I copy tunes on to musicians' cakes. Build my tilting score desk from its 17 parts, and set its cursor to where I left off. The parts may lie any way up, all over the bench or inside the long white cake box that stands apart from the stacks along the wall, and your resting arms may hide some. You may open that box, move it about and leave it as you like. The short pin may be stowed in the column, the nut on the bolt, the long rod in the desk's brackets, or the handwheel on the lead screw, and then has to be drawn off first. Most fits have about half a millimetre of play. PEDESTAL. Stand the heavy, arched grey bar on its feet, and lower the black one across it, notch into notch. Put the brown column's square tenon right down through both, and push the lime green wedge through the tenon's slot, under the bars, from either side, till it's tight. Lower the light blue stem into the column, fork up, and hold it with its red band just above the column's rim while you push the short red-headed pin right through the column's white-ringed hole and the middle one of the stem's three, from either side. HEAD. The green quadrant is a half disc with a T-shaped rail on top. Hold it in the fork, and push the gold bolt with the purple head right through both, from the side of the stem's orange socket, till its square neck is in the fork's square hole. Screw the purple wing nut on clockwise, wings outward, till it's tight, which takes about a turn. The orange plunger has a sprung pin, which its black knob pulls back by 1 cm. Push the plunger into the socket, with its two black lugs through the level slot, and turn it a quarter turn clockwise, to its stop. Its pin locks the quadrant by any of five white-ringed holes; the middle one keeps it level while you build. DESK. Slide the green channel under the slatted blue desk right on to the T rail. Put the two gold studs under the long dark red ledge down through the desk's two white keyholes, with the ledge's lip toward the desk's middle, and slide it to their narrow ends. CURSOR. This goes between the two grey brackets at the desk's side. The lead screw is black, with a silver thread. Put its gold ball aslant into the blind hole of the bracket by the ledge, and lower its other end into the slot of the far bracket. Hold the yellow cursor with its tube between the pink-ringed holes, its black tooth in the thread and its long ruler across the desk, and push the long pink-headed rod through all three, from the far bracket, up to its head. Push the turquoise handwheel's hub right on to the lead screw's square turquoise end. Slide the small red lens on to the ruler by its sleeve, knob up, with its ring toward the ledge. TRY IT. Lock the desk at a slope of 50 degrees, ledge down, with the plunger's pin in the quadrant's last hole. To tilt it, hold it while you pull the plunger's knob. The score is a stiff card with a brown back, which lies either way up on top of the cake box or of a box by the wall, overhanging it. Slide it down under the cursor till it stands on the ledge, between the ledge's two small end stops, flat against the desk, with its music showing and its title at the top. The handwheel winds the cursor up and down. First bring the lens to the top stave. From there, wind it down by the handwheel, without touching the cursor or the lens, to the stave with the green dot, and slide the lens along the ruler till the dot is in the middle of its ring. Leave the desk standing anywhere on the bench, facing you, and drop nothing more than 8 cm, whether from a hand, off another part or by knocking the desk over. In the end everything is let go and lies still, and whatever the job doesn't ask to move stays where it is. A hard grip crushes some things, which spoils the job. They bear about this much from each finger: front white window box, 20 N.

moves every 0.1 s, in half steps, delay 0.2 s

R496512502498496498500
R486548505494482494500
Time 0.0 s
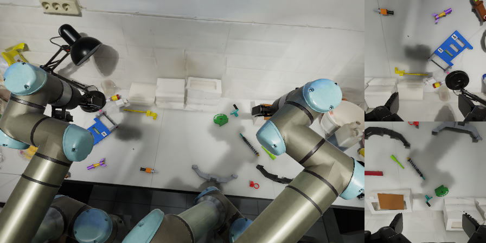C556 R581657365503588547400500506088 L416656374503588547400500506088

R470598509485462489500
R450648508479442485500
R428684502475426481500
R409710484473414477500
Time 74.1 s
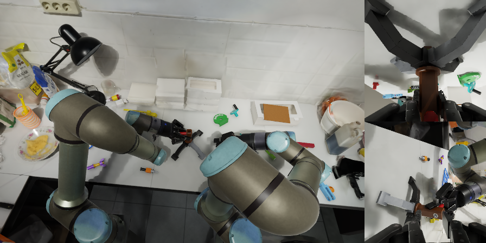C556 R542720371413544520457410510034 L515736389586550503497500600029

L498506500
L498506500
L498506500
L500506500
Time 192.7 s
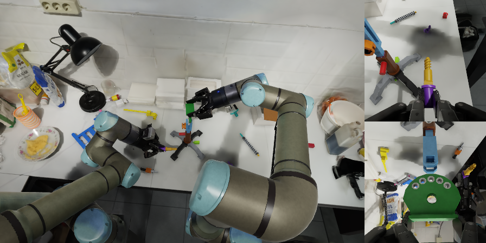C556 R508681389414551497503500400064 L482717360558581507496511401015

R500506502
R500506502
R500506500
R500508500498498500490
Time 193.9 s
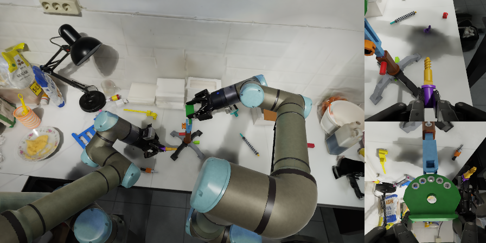C556 R508683389414550496504499400064 L482717360558581507496511401015

R500508500
R500508500
R500508500
R500506500
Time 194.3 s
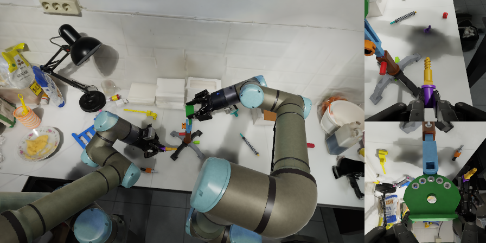C556 R508684389414550496504499400064 L482717360558581507496511401015

R500506500
R500506500
R500508500
R500508500
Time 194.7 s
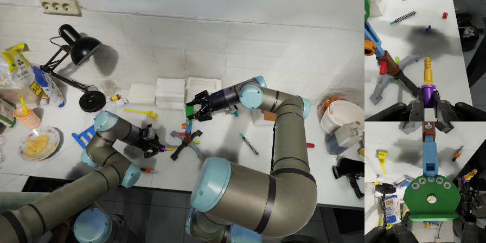C556 R508685389414550496504499400064 L482717360558581507496511401015

R500508500
R500508500
R500508500
R500508500
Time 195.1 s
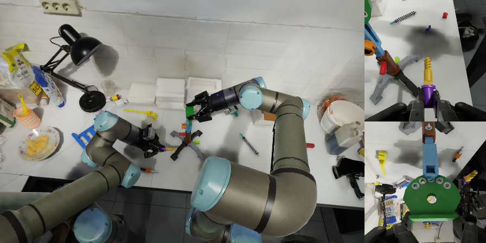C556 R508686389414550496504499400064 L482717360558581507496511401015

R500506500
R500506500
R500506500
R500508500
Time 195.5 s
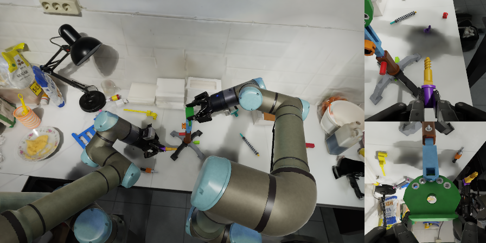C556 R508687389414550496504499400064 L482717360558581507496511401015

R500508500
R500508500
R500508500
R500508500
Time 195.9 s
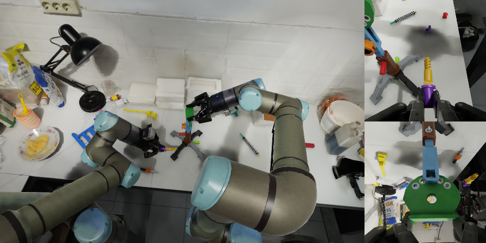C556 R508688389414550496504499400064 L482717360558581507496511401015

R500508500
R500508500
R500508500
R500506500
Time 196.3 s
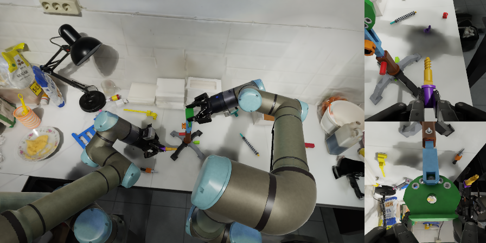C556 R508689389414550496504499400064 L482717360558581507496511401015

R500506500
R500508500
R500508500
R500508500
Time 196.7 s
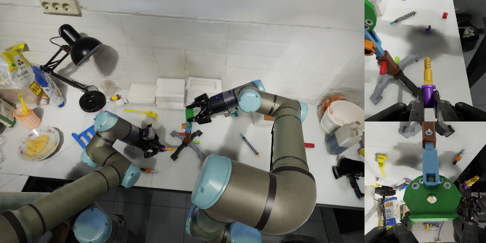C556 R508690389414550496504499400064 L482717360558581507496511401015

R500506500
R500508500
R500508500
R500508500
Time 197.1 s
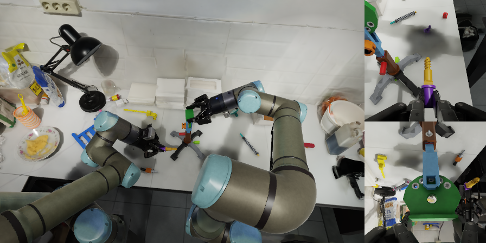C556 R508691389414550496504499400064 L482717360558581507496511401015

R500506500
R500506500
R500508500
R500508500
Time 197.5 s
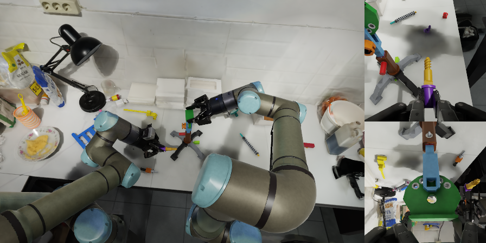C556 R508692389414550496504499400064 L482717360558581507496511401015

R500508500
R500508500
R500508500
R500508500
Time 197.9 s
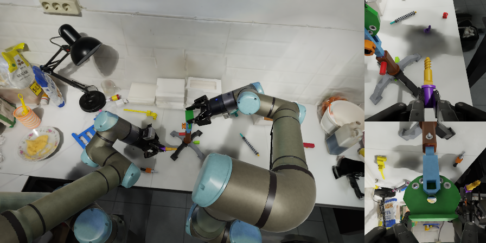C556 R508693389414550496504499400064 L482717360558581507496511401015

R500506500
R500508500
R500508500
R500508500
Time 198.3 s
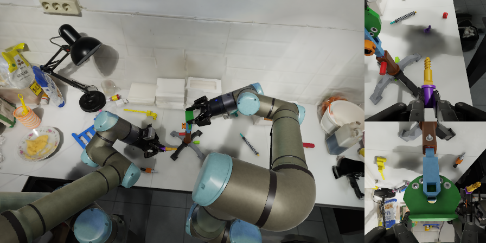C556 R508694389414550496504499400064 L482717360558581507496511401015

R500506500
R500506500
R500508500
R500508500
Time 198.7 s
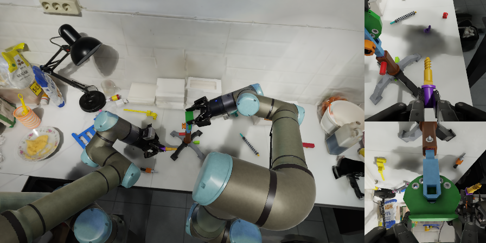C556 R508695389414550496504499400064 L482717360558581507496511401015

R500508500
R500508500
R500508500
R500506500
